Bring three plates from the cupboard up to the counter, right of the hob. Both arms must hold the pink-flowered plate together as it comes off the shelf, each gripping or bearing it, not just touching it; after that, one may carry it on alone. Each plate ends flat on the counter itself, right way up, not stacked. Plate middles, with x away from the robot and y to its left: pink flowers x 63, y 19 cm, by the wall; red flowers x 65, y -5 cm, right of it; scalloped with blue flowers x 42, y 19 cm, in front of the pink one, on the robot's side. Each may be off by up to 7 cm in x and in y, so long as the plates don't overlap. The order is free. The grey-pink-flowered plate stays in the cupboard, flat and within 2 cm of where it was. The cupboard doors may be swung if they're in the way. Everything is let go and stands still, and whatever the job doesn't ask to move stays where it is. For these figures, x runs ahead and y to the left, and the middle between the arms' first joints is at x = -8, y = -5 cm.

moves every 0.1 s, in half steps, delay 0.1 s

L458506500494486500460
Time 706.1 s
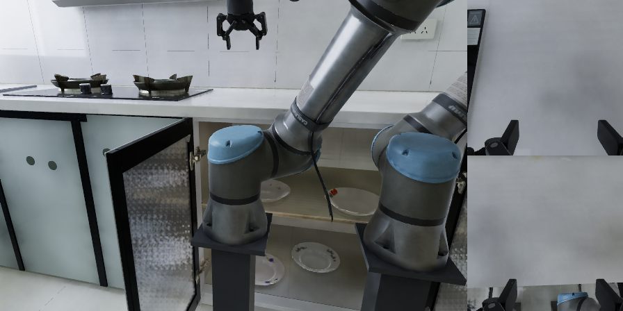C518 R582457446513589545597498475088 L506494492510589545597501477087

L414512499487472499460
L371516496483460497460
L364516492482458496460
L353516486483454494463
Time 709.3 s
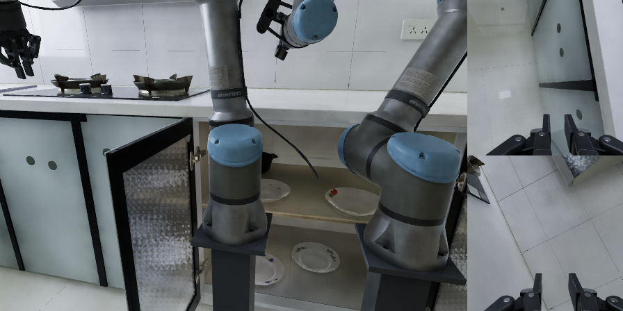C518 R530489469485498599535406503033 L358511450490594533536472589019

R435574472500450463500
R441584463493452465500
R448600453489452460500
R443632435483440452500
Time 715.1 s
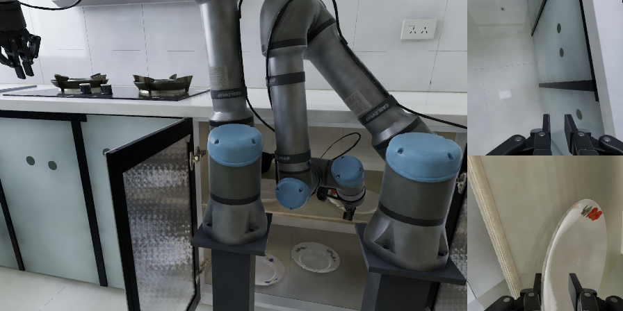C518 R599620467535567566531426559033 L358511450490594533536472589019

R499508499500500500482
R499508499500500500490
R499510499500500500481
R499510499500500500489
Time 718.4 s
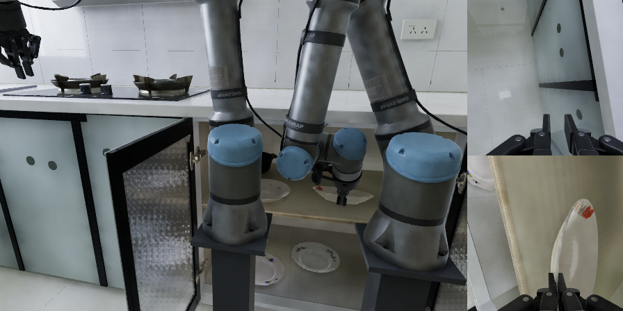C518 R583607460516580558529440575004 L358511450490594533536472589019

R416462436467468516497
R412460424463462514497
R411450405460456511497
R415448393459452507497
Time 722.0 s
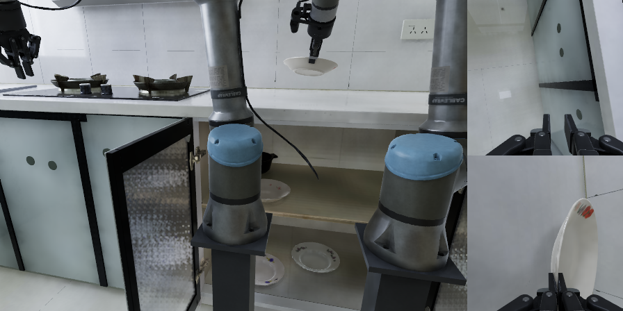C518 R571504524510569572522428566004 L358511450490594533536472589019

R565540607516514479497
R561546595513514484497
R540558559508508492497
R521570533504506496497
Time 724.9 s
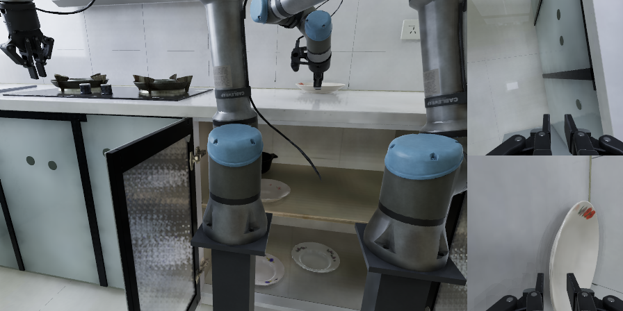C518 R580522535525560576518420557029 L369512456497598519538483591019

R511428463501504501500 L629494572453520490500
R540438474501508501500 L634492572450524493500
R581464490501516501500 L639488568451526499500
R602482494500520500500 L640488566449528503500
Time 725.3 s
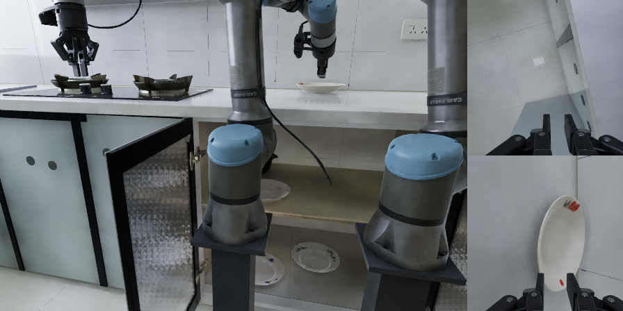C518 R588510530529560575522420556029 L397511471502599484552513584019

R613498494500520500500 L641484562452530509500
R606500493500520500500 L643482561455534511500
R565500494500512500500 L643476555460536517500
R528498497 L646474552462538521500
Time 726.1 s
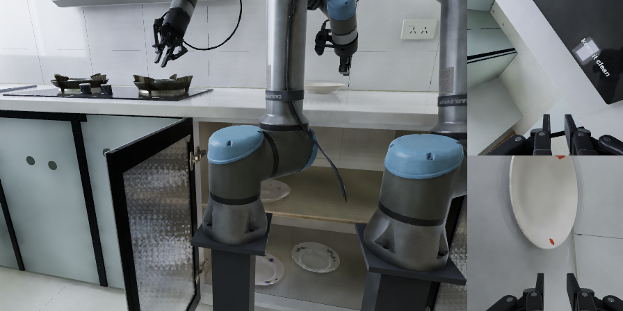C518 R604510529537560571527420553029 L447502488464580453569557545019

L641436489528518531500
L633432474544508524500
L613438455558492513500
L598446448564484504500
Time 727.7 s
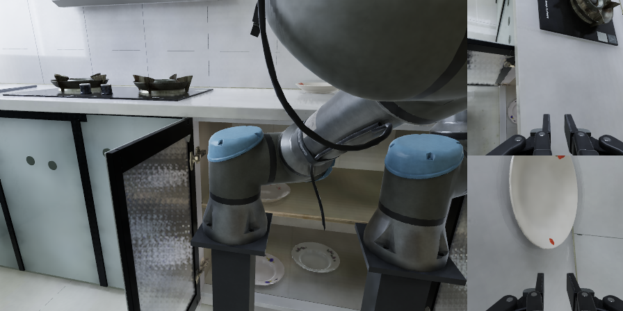C518 R605510529537560571527420553029 L519485448480575563521440577019

L593518438557494460500
L593518438558498459500
L596518438557504458500
L596520438557508458500
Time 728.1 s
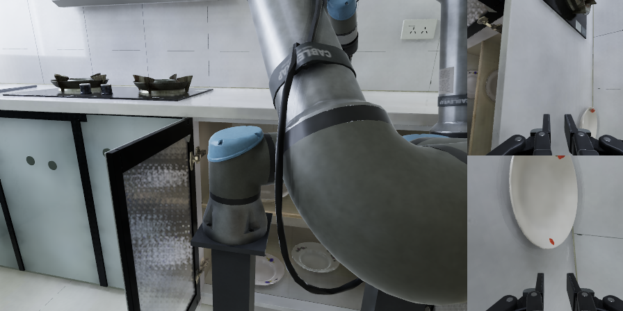C518 R605510529537560571527420553029 L534488438494554584503416554019

L596520438554514458500
L596522438552518459500
L599522435551524460500
L599524435551528463500
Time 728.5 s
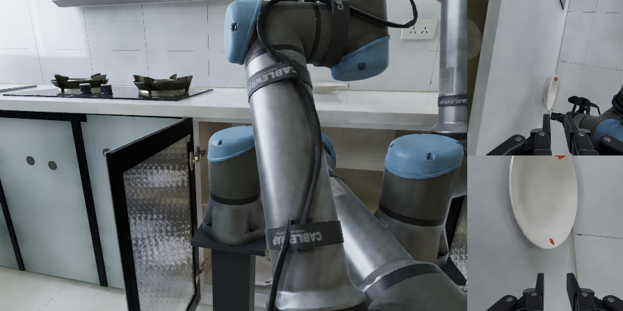C518 R605510529537560571527420553029 L552492427514522597483405524019

L598528433549536465500
L596530432548540469500
L592532431544542476500
L589534431542542480500
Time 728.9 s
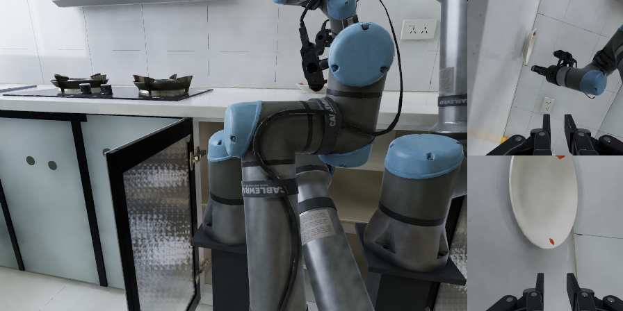C518 R605510529537560571527420553029 L572498413541484590464407499019

L545538497538512493500
L504540564534482503500
L470526609527454510500
L465512606520450508500
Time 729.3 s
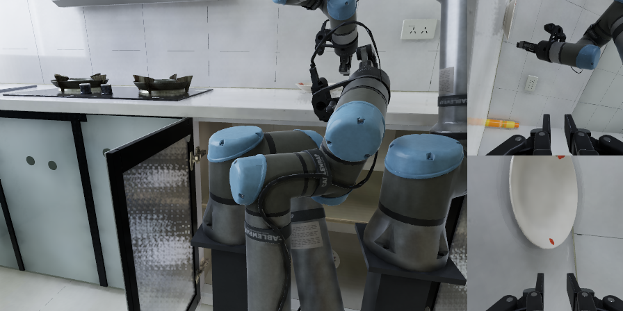C518 R605510529537560571527420553029 L574504421535467588466408479019

L458502602511450506500
L452502599508454503500
L469500559504472501500
L487500524501488501500
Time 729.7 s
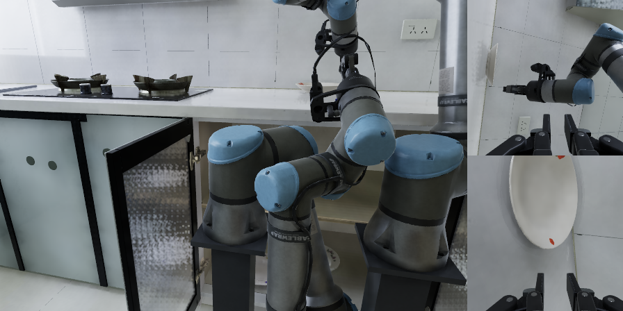C518 R605510529537560571527420553029 L566504438510462592477409465019

hold
hold
hold
hold
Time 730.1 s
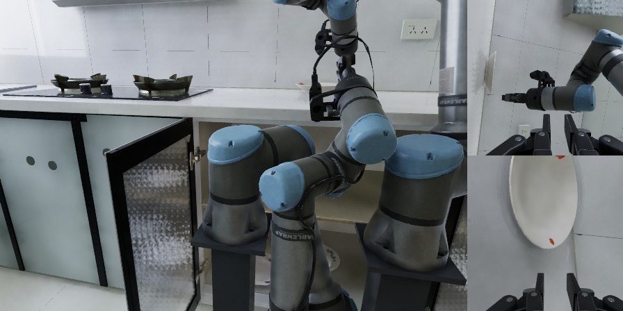C518 R605510529537560571527420553029 L566504438510463592477409465019

L477500531501488501500
L453502561501474501500
L431502584500464500500
L429500579497464497500
L422500575496464493500
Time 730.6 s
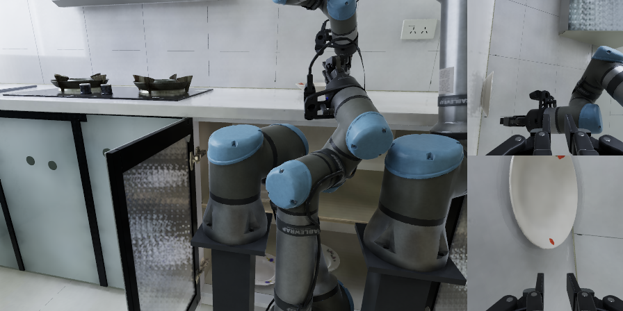C518 R605510529537560571527420553029 L556504450493463592484409462019

L418498571494466492500
L412500565494466492500
L410498562494466492500
L402500555494464492500
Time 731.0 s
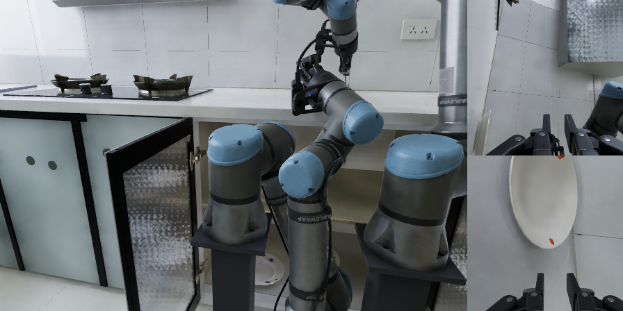C518 R605510529537560571527420553029 L538504464468467589488408462019

L398500551496464490500
L390500543497460494500
L384500540499458496500
L425486518503464511500
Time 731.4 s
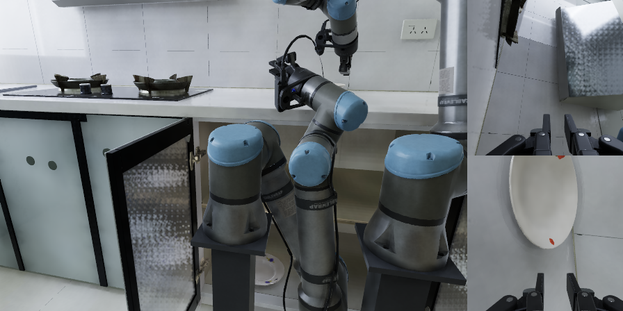C518 R605510529537560571527420553029 L521504471448470580493408461019

L470472501506472525500
L535456479511484545500
L566450467511488554500
L589450459514490559500
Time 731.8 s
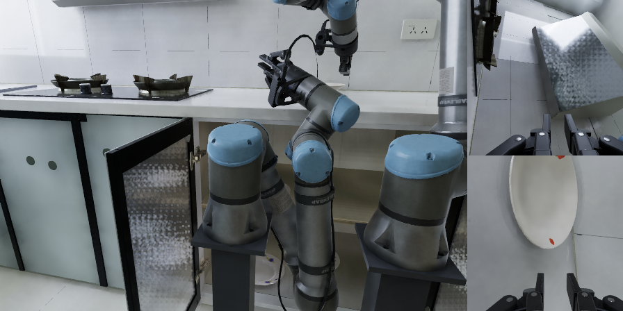C518 R605510529537560571527420553029 L523497469447453571520412457019

L589456456516490558500
L590464455518490558500
L590470455518490555500
L590478452520488554500
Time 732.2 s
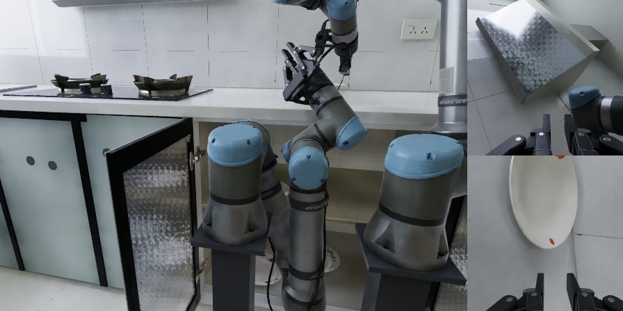C518 R605510529537560571527420553029 L540490461465429561552431450019

L590484452520488551500
L589492448523490551500
L588496449523490548500
L585506449524492547500
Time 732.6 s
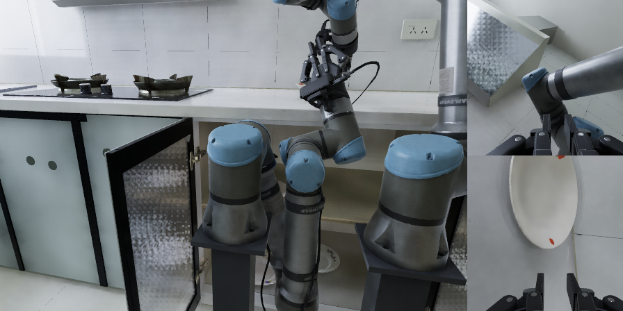C518 R605510529537560571527420553029 L557488452487414549574459447019

L585510449524492544500
L582520449526494542500
L581524450526496542500
L576532452526498540500
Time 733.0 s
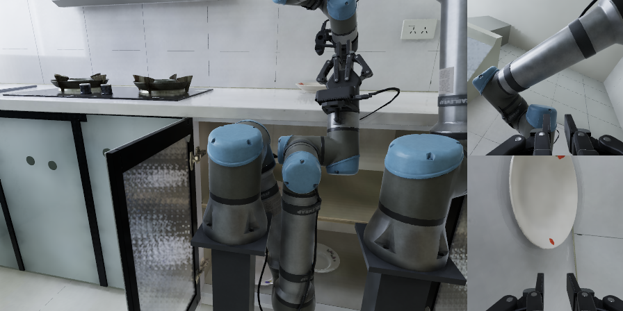C518 R605510529537560571527420553029 L573491442511407534584490446019

L576536452526500540500
L573544452524500538500
L573550455523502540500
L566558456523504540500
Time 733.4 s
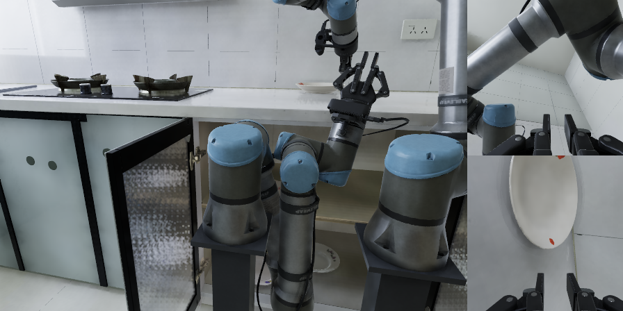C518 R605510529537560571527420553029 L588500433538409518581523447019

L566564456523506540500
L561572459520508540500
L559576463518508538500
L552584470516510541500
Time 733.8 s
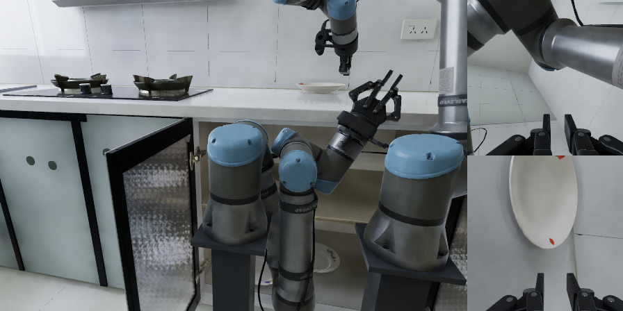C518 R605510529537560571527420553029 L599512426558419506571547448019

L548590472513512541500
L540596477509512542500
L535600482507512541500
L528606489503512542500
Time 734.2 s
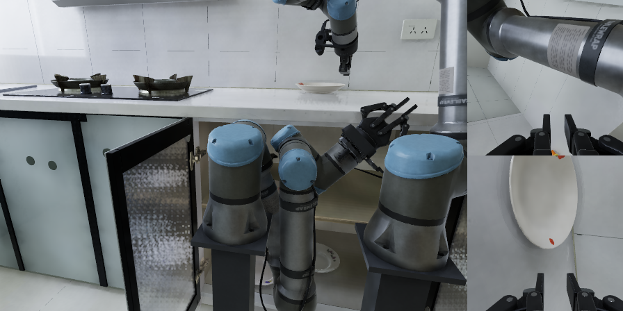C518 R605510529537560571527420553029 L607529422577437496552567447019

L524608493499514541500
L518610499493512544500
L516610504490510544500
L508610508486508545500
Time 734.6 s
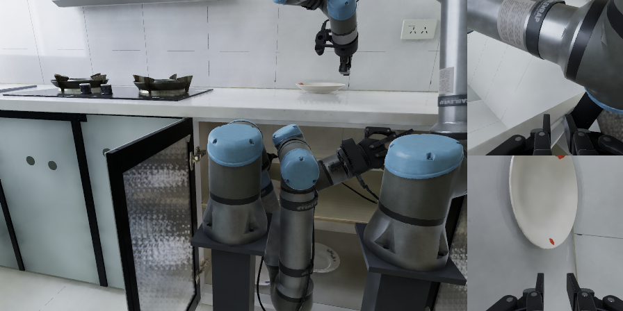C518 R605510529537560571527420553029 L611549421591460491527576442019

L504610513483508542500
L499608516480504542500
L497608520477502542500
L496566513486500528500
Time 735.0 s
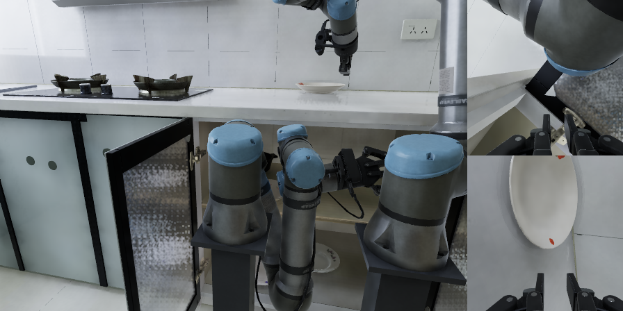C518 R605510529537560571527420553029 L611569424599485491505573432019

L499528507494502511500
hold
hold
hold
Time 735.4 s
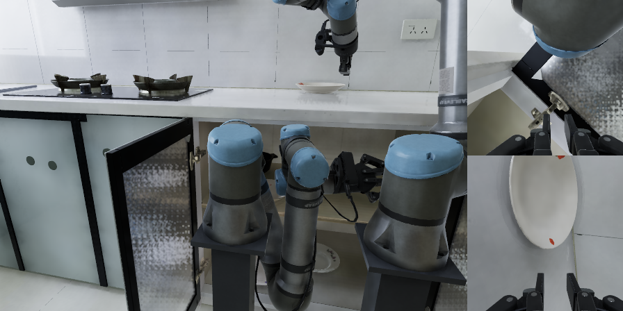C518 R605510529537560571527420553029 L611573425599490491500572430019

L494538508490498516500
L490574516480498531500
L484596521473496541500
L483594523472494540500
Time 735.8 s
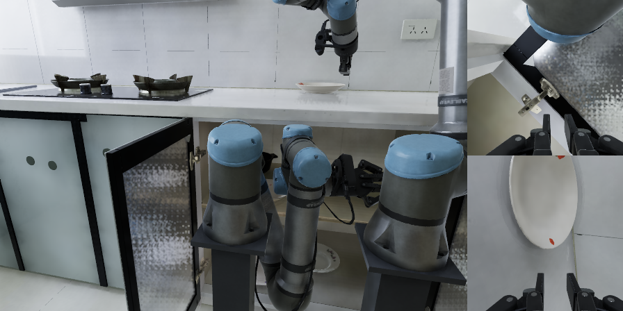C518 R605510529537560571527420553029 L609583427600505492491564424019

L480590523472492540500
L477590523472490540500
L472586523472488540500
L472584523470486538500
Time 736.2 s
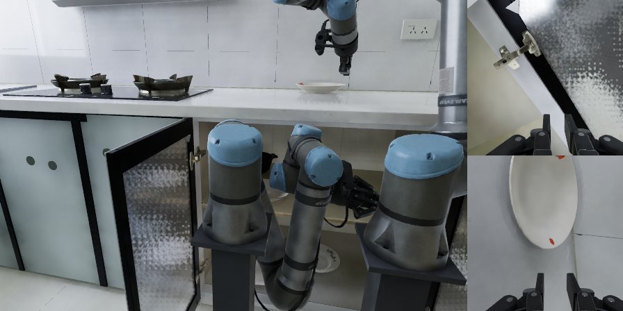C518 R605510529537560571527420553029 L605600431596529495482546413019

L469582523470484538500
L467578521470484538500
L466572520472482537500
L466570520473480535500
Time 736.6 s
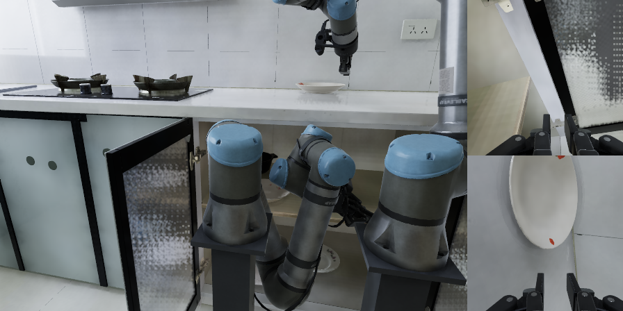C518 R605510529537560571527420553029 L599614435586551497483524404019

L466564520476480535500
L463564520475478537500
L462558518476478535500
L463554517476478535500
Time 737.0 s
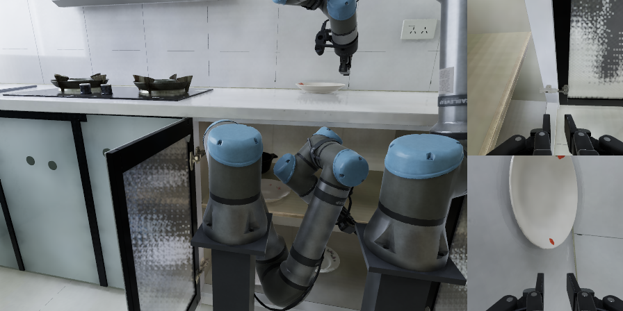C518 R605510529537560571527420553029 L593626438572569499493506400019

L462548516480478537500
L463544514480478537500
L462540513483478537500
L463538514483478537500
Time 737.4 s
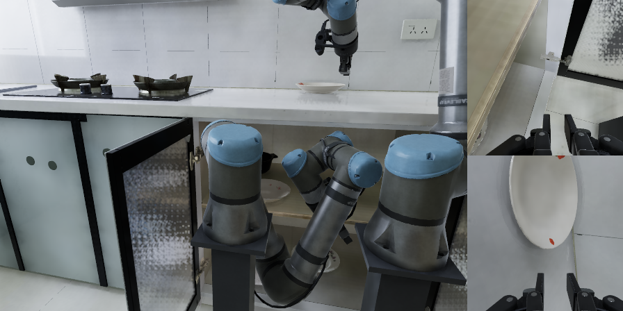C518 R605510529537560571527420553029 L585635441554584498507493400019

L463534509486482540500
L463530509489482540500
L465528504492488542500
L465526501494490542500
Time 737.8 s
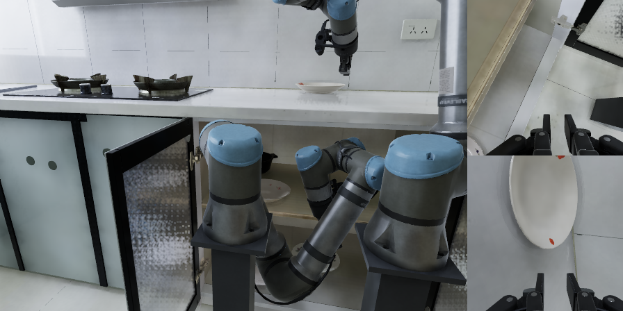C518 R605510529537560571527420553029 L578641443531595496521489403019

L466524497497498545500
L467524496499502544500
L470522493501508544500
L472522492500512542500
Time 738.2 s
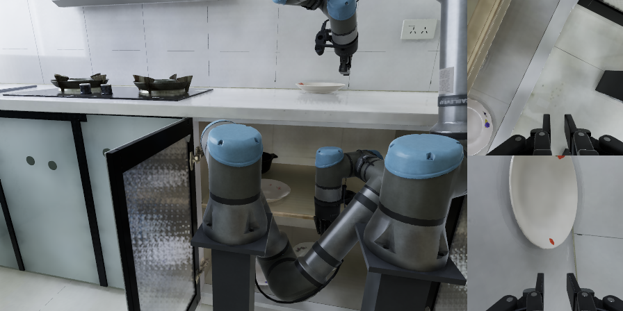C518 R605510529537560571527420553029 L572645442503600495522495403019

L472522492500516542500
L473524493500518542500
L475526494501520541500
L476526496500520540500
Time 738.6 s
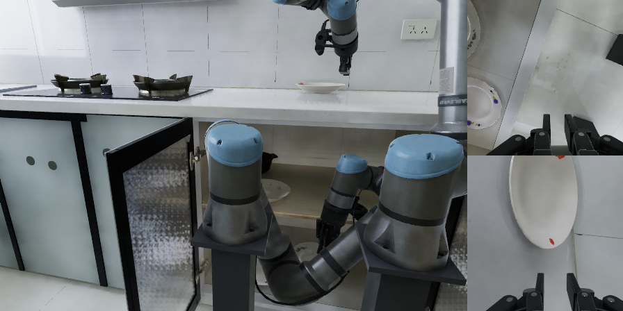C518 R605510529537560571527420553029 L567650441473596498510501401019

L475528497499520541500
L476528499499520541500
L476532501500520540500
L476534504500518540500
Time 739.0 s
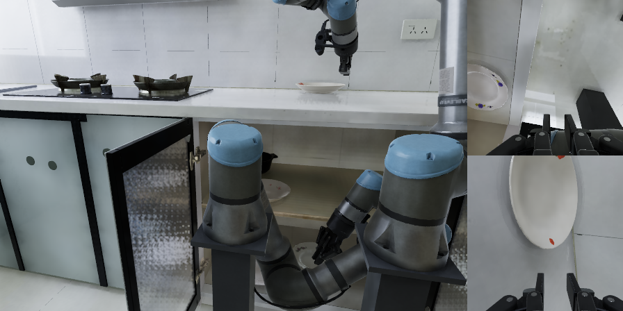C518 R605510529537560571527420553029 L563655441449586503497501400019

L476536507500514540500
L476536510501512541500
L477538517503508540500
L477540520501506541500
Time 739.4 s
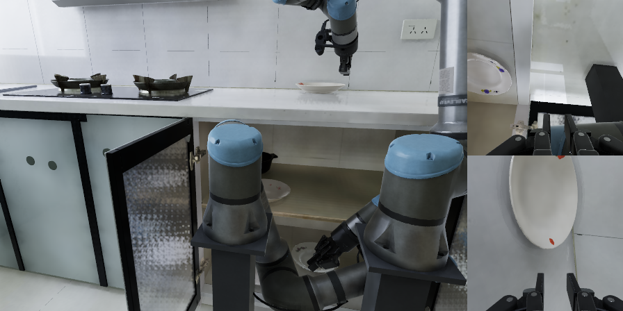C518 R605510529537560571527420553029 L559660442431572508490501401019

L477544525501504541500
L476546527503504540500
L476548533504502535500
L475546537506500534500
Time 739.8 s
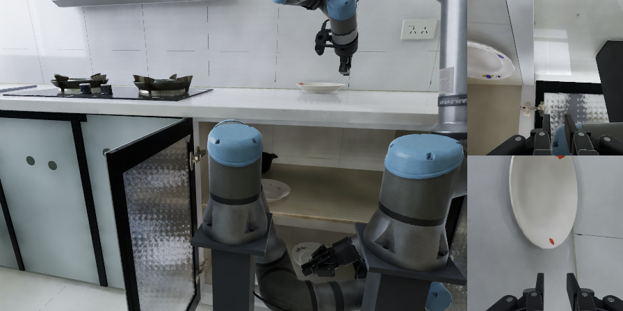C518 R605510529537560571527420553029 L555668447416553511487500401019

L470546547506494528500
L468544552509488523500
L462540558510480510500
L458536559513476504500
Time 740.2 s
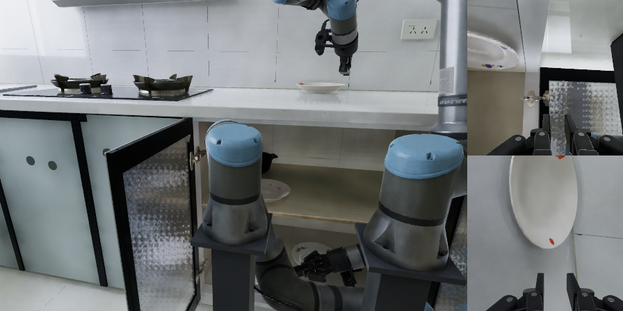C518 R605510529537560571527420553029 L549677456408538507493503400019

L458528557513476496500
L460524551514476494500
L476514530508486494500
L490506513504494499500
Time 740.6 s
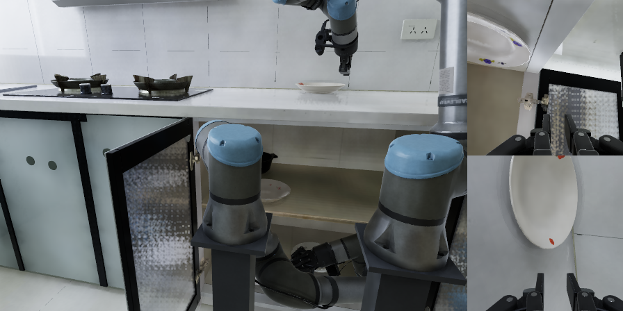C518 R605510529537560571527420553029 L542681466409541497507510401019

hold
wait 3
R479500490499494499500
R460500480497488497500
R433500468497480494500
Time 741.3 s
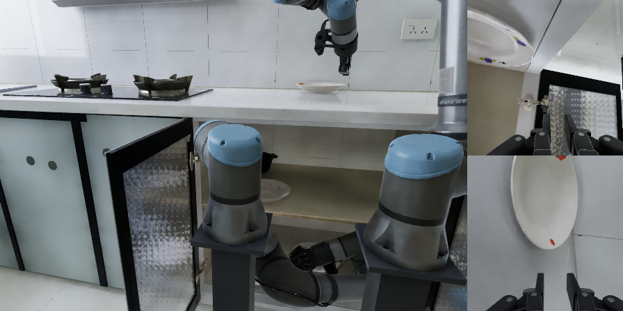C518 R600510527534560572524420555029 L543681466409541498507511401019

R424500460497478494500
R404500446496470496500
R392502438496466496500
R380504425496458499500
